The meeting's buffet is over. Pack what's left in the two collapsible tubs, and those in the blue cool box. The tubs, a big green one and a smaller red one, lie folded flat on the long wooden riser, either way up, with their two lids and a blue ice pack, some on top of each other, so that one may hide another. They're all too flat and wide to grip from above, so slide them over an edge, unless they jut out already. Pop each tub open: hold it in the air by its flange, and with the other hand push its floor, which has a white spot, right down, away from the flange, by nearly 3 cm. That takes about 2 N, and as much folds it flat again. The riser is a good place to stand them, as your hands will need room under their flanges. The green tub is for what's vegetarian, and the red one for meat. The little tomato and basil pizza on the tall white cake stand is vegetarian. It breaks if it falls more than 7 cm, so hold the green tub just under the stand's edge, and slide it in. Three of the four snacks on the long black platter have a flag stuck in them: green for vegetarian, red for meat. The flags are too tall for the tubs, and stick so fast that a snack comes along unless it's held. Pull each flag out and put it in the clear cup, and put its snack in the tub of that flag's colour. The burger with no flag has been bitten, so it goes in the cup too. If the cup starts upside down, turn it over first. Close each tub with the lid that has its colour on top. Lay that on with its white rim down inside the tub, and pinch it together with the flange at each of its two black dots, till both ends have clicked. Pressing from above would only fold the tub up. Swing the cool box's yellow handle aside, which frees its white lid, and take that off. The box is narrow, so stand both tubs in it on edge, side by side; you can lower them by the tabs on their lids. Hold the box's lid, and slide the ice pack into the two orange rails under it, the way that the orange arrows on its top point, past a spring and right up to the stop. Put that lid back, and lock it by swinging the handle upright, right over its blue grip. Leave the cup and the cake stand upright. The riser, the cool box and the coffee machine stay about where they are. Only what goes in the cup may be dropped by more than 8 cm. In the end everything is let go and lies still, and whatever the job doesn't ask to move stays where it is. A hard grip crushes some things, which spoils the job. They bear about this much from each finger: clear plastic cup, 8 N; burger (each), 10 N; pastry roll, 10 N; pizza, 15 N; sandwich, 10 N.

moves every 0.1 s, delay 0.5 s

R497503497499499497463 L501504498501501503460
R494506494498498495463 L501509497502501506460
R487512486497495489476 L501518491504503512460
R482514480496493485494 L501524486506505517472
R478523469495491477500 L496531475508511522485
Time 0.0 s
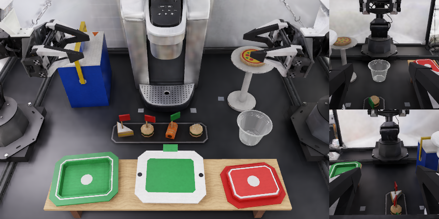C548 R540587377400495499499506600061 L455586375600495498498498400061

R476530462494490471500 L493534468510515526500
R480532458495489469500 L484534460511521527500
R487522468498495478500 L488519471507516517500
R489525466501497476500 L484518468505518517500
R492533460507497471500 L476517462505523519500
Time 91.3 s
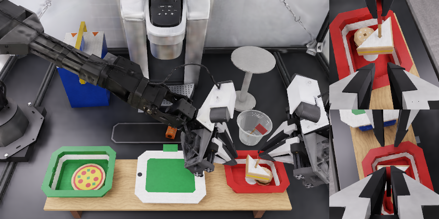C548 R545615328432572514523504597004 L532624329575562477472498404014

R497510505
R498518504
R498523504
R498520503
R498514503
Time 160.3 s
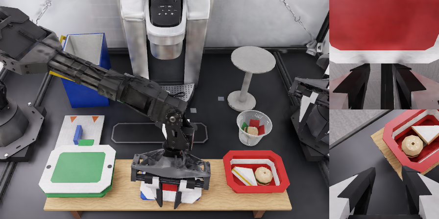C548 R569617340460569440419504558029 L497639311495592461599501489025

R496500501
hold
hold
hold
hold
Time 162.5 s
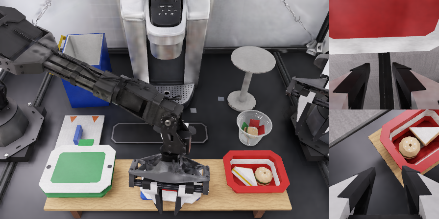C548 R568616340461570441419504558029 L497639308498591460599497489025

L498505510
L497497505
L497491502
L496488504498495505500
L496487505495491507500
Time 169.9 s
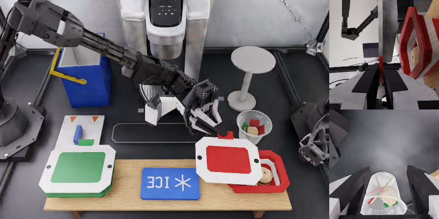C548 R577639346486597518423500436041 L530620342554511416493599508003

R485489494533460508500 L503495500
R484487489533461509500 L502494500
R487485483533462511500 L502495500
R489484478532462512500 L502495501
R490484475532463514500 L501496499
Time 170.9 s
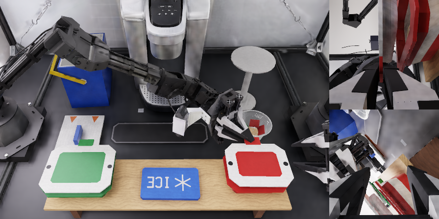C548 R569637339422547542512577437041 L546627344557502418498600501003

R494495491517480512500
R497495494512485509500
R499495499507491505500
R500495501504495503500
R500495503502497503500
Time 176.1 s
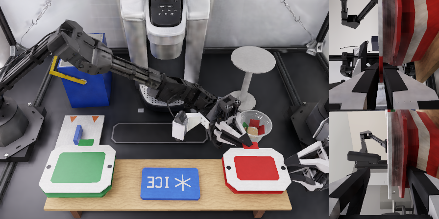C548 R559632326400500498500600495041 L545631343557501418499600500003

R498500503500501501493
R498499502500501501493
R498498503500501501493
R499498503
R499498502
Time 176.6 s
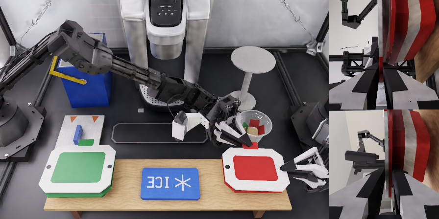C548 R558633326400502498502600495007 L545631343556501417499600500003

R499498502
R499499502
R499499502
R499498502
R499499502
R499499502
R499499502
R499498503
R499498503
R499499502
R499499503
R499498503
R499499502 L500499500499499500540
R499499502 L500499500499499500540
L499499500499500500532
R503501496 L498500499500501500512
R503501496 L498499499
R503500496
R502500497
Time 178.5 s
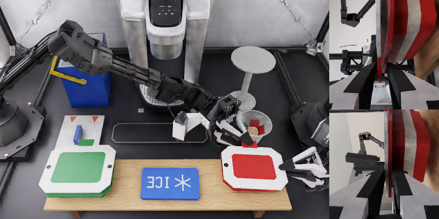C548 R557633327400501500501600495007 L546631344558501418499600500022

hold
L496500505
L493499511
L487495515500497500500
L483490521500493499500
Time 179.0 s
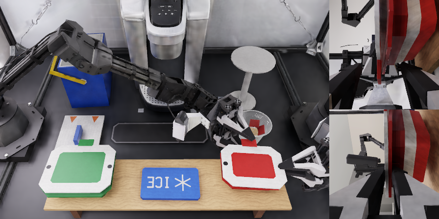C548 R557633327400500500500600495007 L546631343557501418499600500044

L477481518500484498500
L472477512500476498500
R500492500 L465474506500470499500
R500484501 L460475501499467500500
R496476506500505500493 L462479499499470501500
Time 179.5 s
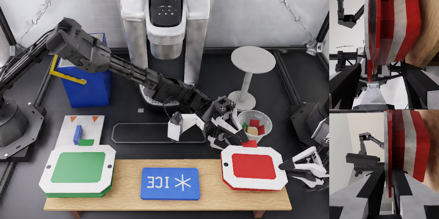C548 R558633327400501499501600495007 L543634344557502418496600500044

R493473512500510500493 L467485501498474502500
R486479521499519500493 L477490504498481502500
R481485526498526500493 L485494505498487502500
R483491523498523500493 L492498504499493501500
R487494518499517500493 L496500501
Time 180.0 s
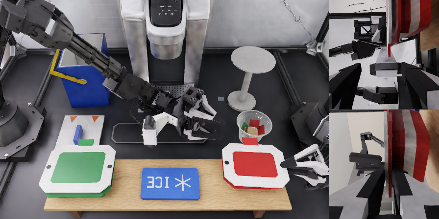C548 R558629327400501499501600496007 L529624350585501447500600501044

R493497508499509501493
R496498503499505501493 L499501498
R498500500 L499501497
R498500499 L499501497
R498499499
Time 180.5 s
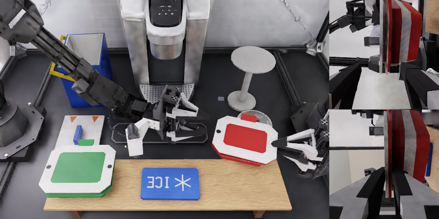C548 R552622335403502525501600496007 L521620351595501468498600499044

R498500499
hold
hold
hold
hold
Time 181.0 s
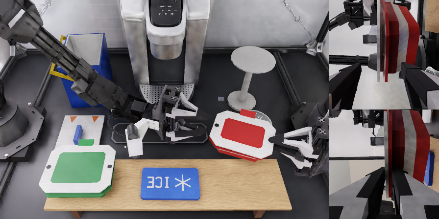C548 R551622337405502530501600496007 L520620351595502469498600499044

hold
L505502502500503499500
L510504503500505498500
L514504503500504498500
L516505505500502499500
L515504503
L514504501
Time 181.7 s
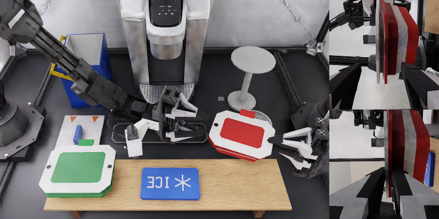C548 R550622337405501531500600495007 L520620350595502468498600500044

L511504503
L508504503
L505504503
L505503503
L505504503
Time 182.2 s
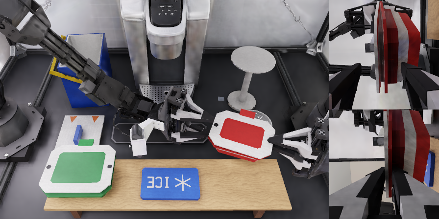C548 R550622336405501531500600495007 L523620349593500462501600501044

L505504503
L504503503
L502501503
L501500502
L501500503
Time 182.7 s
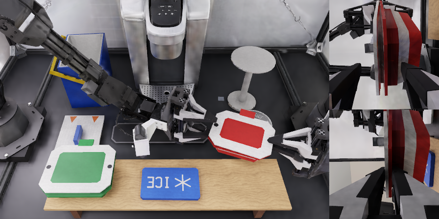C548 R550622336405501531500600495007 L525621349593500462501600501044

hold
hold
hold
hold
hold
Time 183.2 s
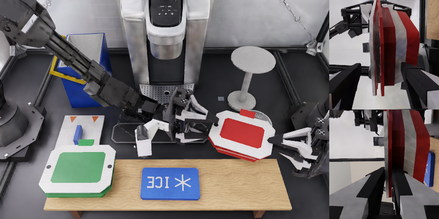C548 R550622336405501531500600495007 L526621350593500463500600501044

L499500499500500500460
L499500500500500500460
L499500499500500500470
L499500499500500500487
L499500499500500500487
L499500499500500500487
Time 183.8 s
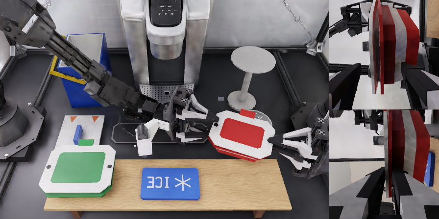C548 R550622336405501531500600495007 L526621350593500463500600500044

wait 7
L498499501500500500514
L497500501500500500507
L497500500500501500505
hold
L499498499
hold
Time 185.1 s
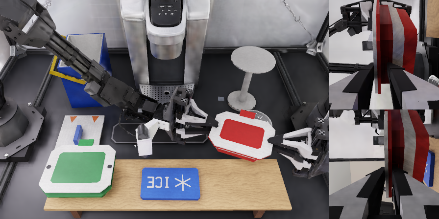C548 R550622336405502531500600495007 L526622350593500463500600500014

hold
L500498502
L500498501
L500498501
L500499502
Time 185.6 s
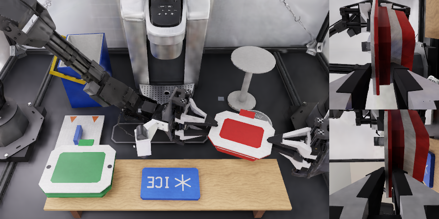C548 R550622337405501531500600495007 L525622350593500463500600500021

hold
hold
hold
hold
hold
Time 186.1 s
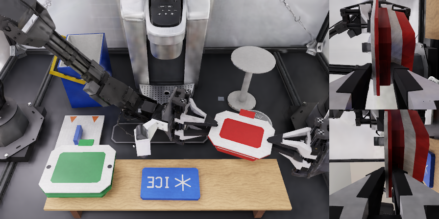C548 R550622337405501531500600495007 L525622350593500462500600500021

L500500500500500500479
L500500500500500500479
L500501500500500500491
L500503500500500501495
L500502500500500500495
L500503500500500501495
L500503500
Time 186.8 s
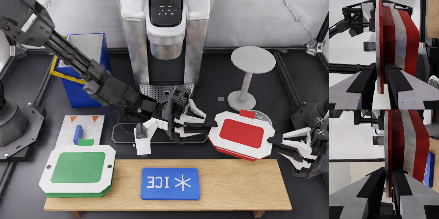C548 R550622337405502531500600495007 L525621350593500462500600500009

L500502499
L500502500
L500502500
L500502500
hold
L500501500500500500523
L500502500500500500523
L500501500500500500517
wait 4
L493500503
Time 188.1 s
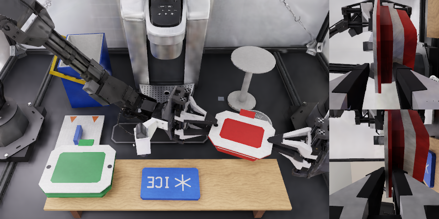C548 R550621337405501531500600495007 L525621350593500462500600500027

L485500506
L480496507504501498500
L478489507509502495500
L479482505519505491500
L480478502528507488500
R499499504497503500494 L477476501537510485500
R498497506494505501494 L474477500543511483500
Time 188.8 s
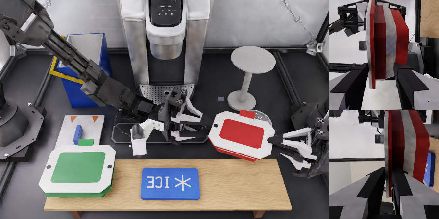C548 R550622337405501531500600495007 L522624351593502462498600500028

R497495512486512502494 L475483502540510484500
R496493518480518503494 L477486502535509486500
R497491524472526505494 L483490501524507490500
R499490527467531507494 L488493501517505493500
R502491527465534508494 L494495501509502495500
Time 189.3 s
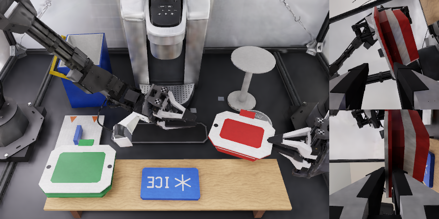C548 R550622337405502532500600494007 L513618352589505454514592537028

R504491525465535509494 L497496500504501497500
R506492521465535509494 L499496501
R508492518465536510494 L500496500
R510492513466537510494 L500496500
R511491509467537511494 L500495501
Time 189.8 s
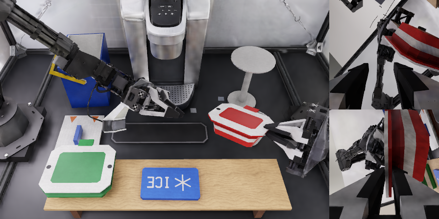C548 R549618345420513558486591460007 L505615352584511447533566567028

R510491504467538511494 L500496500
R509491501467539512494 L500497501
R507491499468540513494
R506491498469541514494
R504492496471542514494
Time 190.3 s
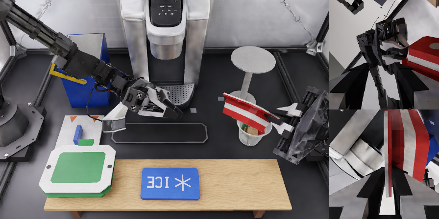C548 R551615354451538578451562439007 L504615352584512447534565568028

R501492495472544515494
R497491492473545515494
R494489491474546515494
R490486489475546514494
R487483488475547514494
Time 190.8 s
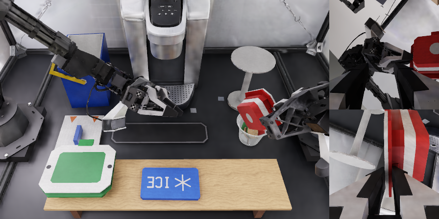C548 R555611357490572569408520465007 L504614352584511447535564568028

R483484486475548513494
R481486485475548512494
R477489485475547511494
R475490484474547511494
R471493484474546510494
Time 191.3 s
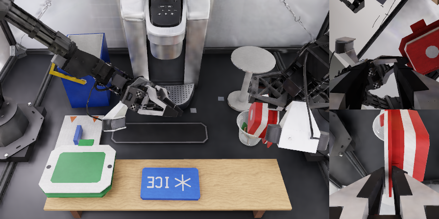C548 R555608356512592537405500531007 L504614353584511447535564569028

R469495485474544510494
R467496488474544508494
R466495491474546506494
R463492498474546505494
R462489501474546505494
